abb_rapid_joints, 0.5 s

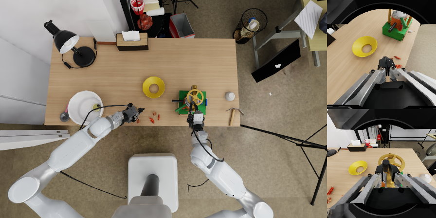R joints 8 20 -34 119 105 -25 50, 614 -274 259, 90 4 -44, 4 -100 -1, 19. L joints -44 -47 85 -92 -91 27 14, 600 9 154, 38 -62 -68, -86 -52 0, 3. Camera 474 -110 1127, 13 0 -99, -2 -100 0
T_ROB_R: MoveAbsJ [8.4,20.4,-33.8,118.8,105.3,-24.8,49.6], vmax, fine, tool0;
T_ROB_R: g_MoveTo 18.6;
T_ROB_L: MoveAbsJ [-44.1,-46.9,84.9,-92.3,-90.8,27.5,13.9], vmax, fine, tool0;
T_ROB_L: g_MoveTo 3.3;

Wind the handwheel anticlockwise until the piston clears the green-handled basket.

T_ROB_R: MoveAbsJ [7.5,14.5,-33.3,116.4,103.6,-25.4,40.8], vmax, fine, tool0;
T_ROB_R: g_MoveTo 0.1;
T_ROB_L: MoveAbsJ [-43.0,-54.2,83.4,-94.5,-98.2,25.6,2.7], vmax, fine, tool0;
T_ROB_L: g_MoveTo 2.7;
